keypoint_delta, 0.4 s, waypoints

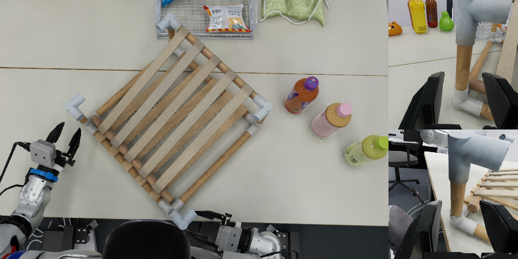R -2 861 16, -95 8 30, 28 -16 95, 39. L -300 853 235, 34 10 93, 94 -1 -34, 40. Camera 947, 0 96 26, 100 0 0

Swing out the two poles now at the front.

R468503510498500496501499504 L517504545496500501504500498
